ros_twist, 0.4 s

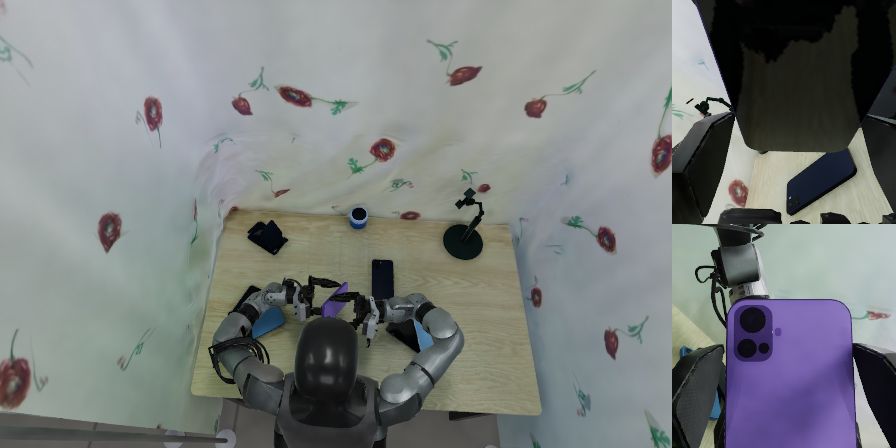R 208 16 214, -18 97 14, 67 1 75, 71. L 260 10 169, 2 -100 2, -65 -3 -76, 70. Camera -86 -6 1206, 48 3 -87, 9 -100 1

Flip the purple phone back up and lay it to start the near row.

right_twist: {linear: {x: 0.000, y: 0.000, z: 0.000}, angular: {x: 0.00, y: 0.00, z: 0.00}}
right_gripper: {position: 0.029}
left_twist: {linear: {x: 0.000, y: 0.000, z: 0.000}, angular: {x: 0.00, y: 0.00, z: 0.00}}
left_gripper: {position: 0.082}
